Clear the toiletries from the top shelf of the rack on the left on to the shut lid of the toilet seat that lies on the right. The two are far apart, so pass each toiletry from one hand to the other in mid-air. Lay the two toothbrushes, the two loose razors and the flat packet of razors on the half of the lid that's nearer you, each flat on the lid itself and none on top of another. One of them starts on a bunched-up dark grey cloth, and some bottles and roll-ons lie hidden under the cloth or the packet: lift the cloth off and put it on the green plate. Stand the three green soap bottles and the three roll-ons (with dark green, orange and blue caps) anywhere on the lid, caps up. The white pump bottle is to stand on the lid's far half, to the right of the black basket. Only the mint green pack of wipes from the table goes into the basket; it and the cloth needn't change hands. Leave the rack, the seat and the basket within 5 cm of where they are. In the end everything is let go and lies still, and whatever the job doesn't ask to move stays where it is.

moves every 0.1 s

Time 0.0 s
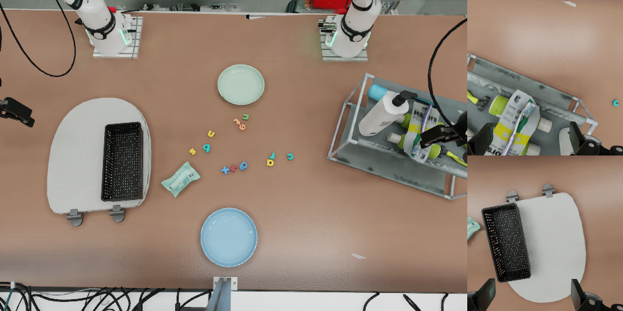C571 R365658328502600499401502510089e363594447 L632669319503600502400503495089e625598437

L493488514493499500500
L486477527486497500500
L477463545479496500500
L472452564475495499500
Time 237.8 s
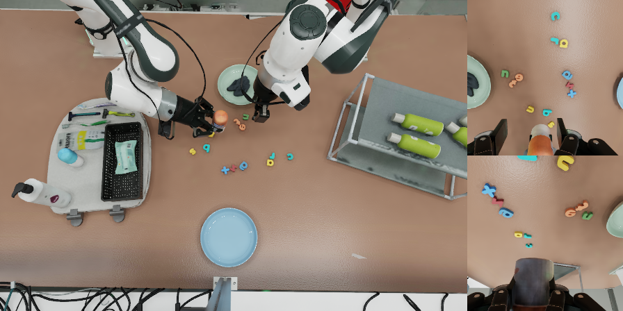C571 R488711352576565500501498600038e382604432 L516686354484599503495502400062e607599441

R458491502498500496490 L547496502498507498500
R453490502498500496490 L552497502498508498500
R460490502498500496490 L544496502498506499500
R457490501498501496490 L546496502498506499500
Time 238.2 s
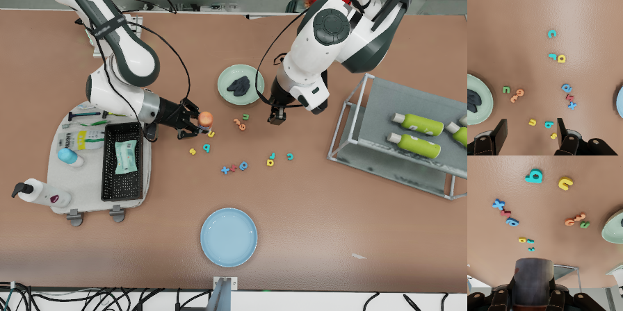C571 R476711350577564501501498600038e378602435 L528687353485599504490502400062e610596445

R457490501498501496490 L548496502498507499500
R453491500498500496490 L552496502498508498500
R461491501498500496490 L544495502498506498500
R459491500498500496490 L545495502498506499500
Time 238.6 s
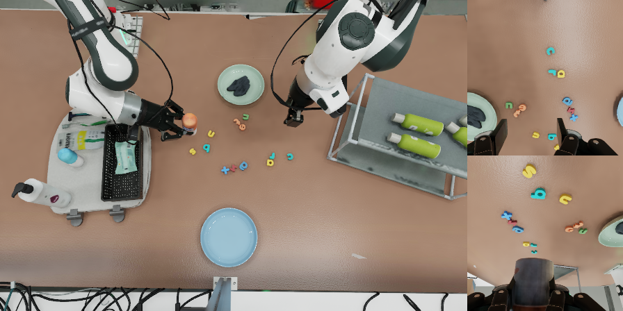C571 R464710349578563501501497600038e374600437 L541687352487599504486502401062e613595448

R458491500497500496490 L546495502498507499500
R453491500497500496490 L551496502498508499500
R461492501497500497490 L543496502498506499500
R459492501497499497490 L544496502498506499500
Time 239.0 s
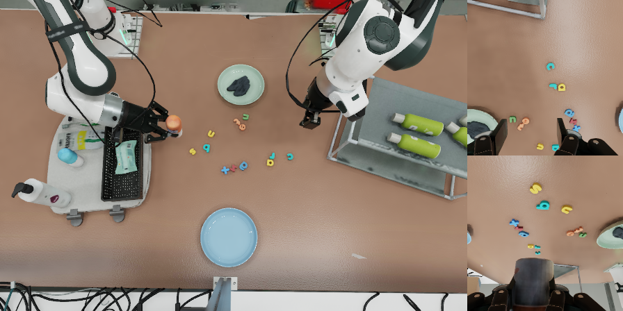C571 R452709346579561500502497600038e371598439 L553688351488599505481502402062e615593451

R458492501497499497490 L545495503498507499500
R453492501497498497490 L549496502498507498500
R460493502497498498490 L542495503498506499500
R458493501497499498490 L543495503498506499500
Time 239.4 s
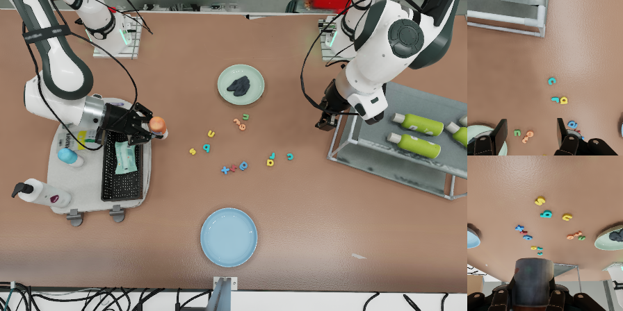C571 R441708345580560500503497600038e368598440 L565688349489599505476502403062e617593454

R457493501497499498490 L545495503498507499500
R454492501497498498490 L549496502498508499500
R462492502497498498490 L541496502498506499500
R460492500497498498490 L543496502498506499500
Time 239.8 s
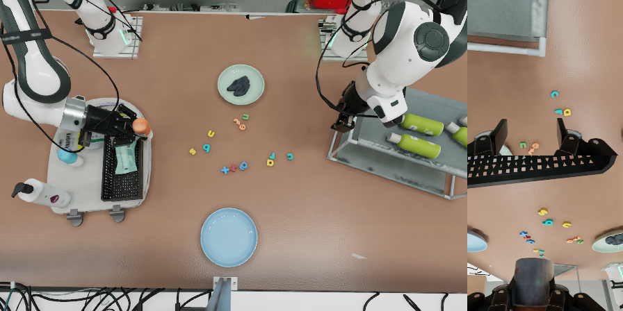C571 R428707343581559500503497600038e365597440 L577689348490599505472502404062e619592455

R459492499497498497490 L544496502498507498500
R455491498496498497490 L549496502498508498500
R463491497496499497490 L542495502498507498500
R462491495496499497490 L545495502497507497500
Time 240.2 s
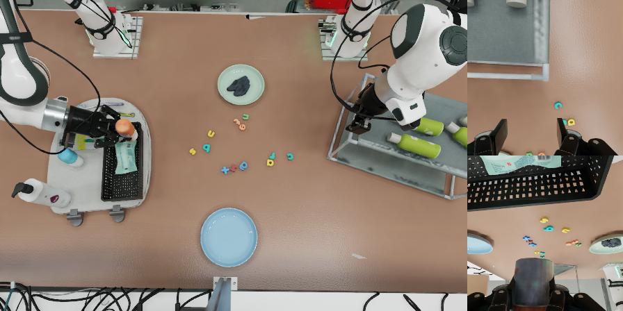C571 R416707343581558500503496600038e362597440 L588689347490599506467502406062e620592456

R461491495496498497490 L547495501497507497500
R457491494496498497490 L552496501497508497500
R464492493496498497490 L545496502498507496500
R462493492496498497490 L547496502498507496500
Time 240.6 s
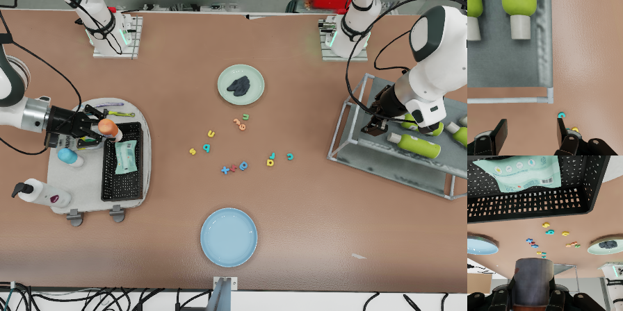C571 R404705342582557499503497600038e359597440 L599689346489599505463501407062e622591457

R461495491496498497490 L549497502498508495500
R457496490497498497490 L554497501497509495500
R464498490497498497490 L546497502497508495500
R462500488497498496490 L548497501498508495500
